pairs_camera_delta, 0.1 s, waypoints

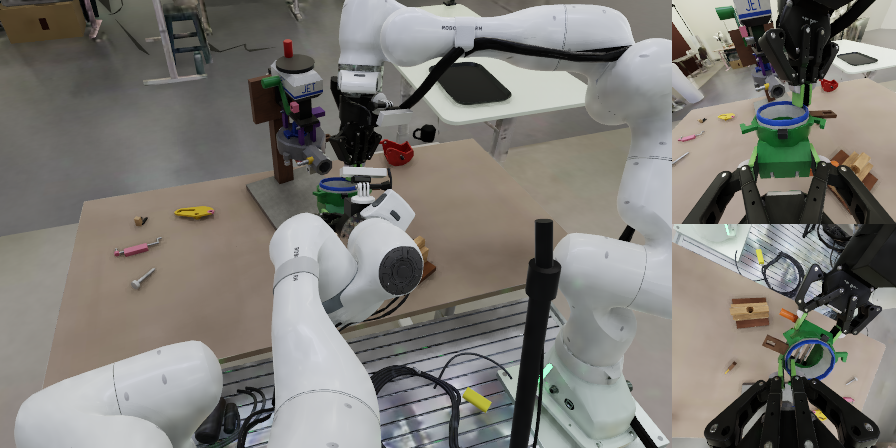R 38 -102 1014, -5 94 34, -75 19 -63, 12. L 13 -21 980, -21 -24 95, 98 -5 21, 73. Camera 834, 0 -75 -66

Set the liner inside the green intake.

R: position x=+3 y=-20 z=-6 rotation rx=+0.0 ry=-0.2 rz=-0.4 grip=+1 | L: position x=+0 y=+1 z=-1 rotation rx=-0.7 ry=+0.2 rz=-0.2 grip=-40
